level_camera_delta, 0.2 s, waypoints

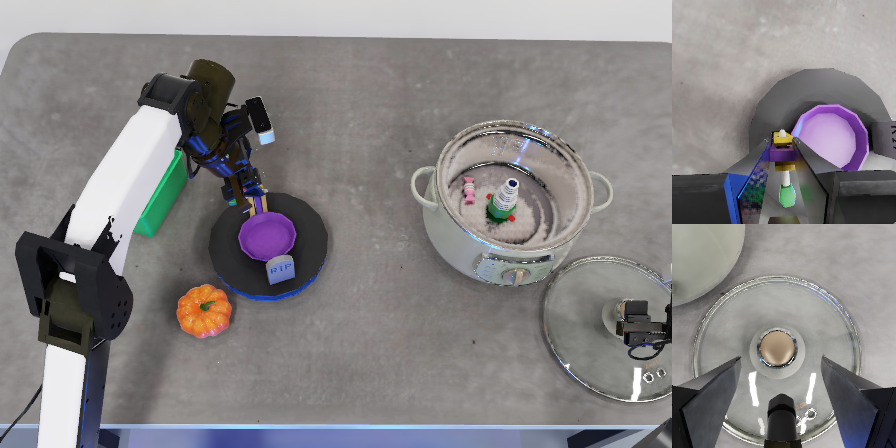R 454 799 296, 2 85 53, 100 0 -3, 65. L -111 787 497, 40 92 7, 31 -7 -95, 19. Camera 904, 1 88 48, 100 -1 0

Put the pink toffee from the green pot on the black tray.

R500500500501500500501 L515462483499501497481
